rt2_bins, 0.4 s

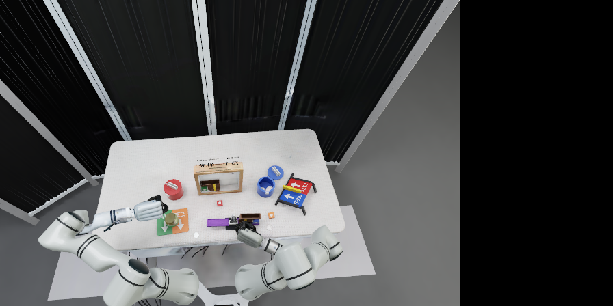R 279 -124 40, 79 6 -61, 3 99 14, 7, tips -13 100 102, -31 110 130, -29 87 77, -41 86 60, -60 81 54. L 346 248 163, 51 -11 -85, -20 -98 0, 19, tips 16 95 109, 41 112 136, 36 84 80, 49 85 63, 64 81 53. Camera -121 -46 1233, 55 -2 -83, -6 -100 -1

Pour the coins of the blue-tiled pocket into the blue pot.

0 127 129 129 128 127 128 191 127 126 132 127 133 130 128 128 128 128 128 128 128 128 128 119 106 123 133 128 128 211 128 128 128 128 128 128 128 128 128 128 128 128 128 128 128
